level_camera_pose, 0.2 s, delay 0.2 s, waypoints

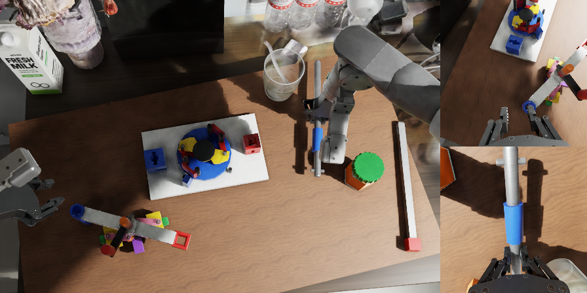R 209 945 380, -6 100 1, -100 -7 7, 14. L -291 806 187, 51 78 37, 57 2 -82, 29. Camera 1042, 0 95 32, 100 0 0
R552736345494600501400493507014 L427702297551578537557502418029

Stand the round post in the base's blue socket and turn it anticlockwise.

R547710338491596528400491496000 L433695301551583523517517403030
